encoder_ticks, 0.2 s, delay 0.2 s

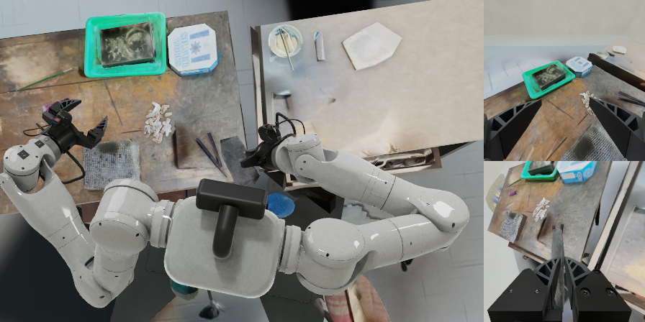R joints -43 -30 8 -135 113 37 -40, 228 -7 133, 8 55 -83, 56 -72 -42, 5. L joints 122 -80 -153 -119 2 29 -82, 254 414 182, 75 -31 -58, -36 -93 2, 90. Camera -33 -38 1691, 15 3 -99, 19 -98 0
1564,1705,2140,512,3337,2465,1594,5,3437,1134,310,688,2074,2376,1111,90

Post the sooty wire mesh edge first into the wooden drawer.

1699,1334,1998,582,3361,2588,1424,0,3437,1134,310,688,2074,2376,1111,90
